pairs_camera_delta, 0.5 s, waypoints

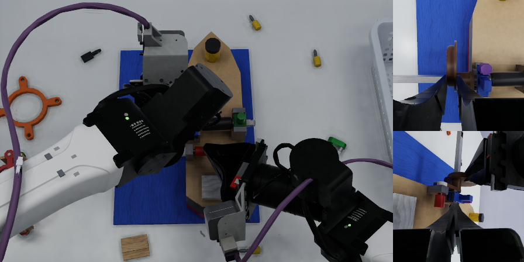R 20 32 756, -90 -21 39, -10 -76 -64, 0. L -50 -27 781, -4 -40 91, 100 -2 3, 13. Camera 860, 1 -37 -93

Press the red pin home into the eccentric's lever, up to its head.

R: position x=+13 y=+6 z=+32 rotation rx=-2.7 ry=+4.9 rz=+1.3 | L: position x=+2 y=+2 z=+0 rotation rx=-1.1 ry=+0.6 rz=+0.0 grip=-3
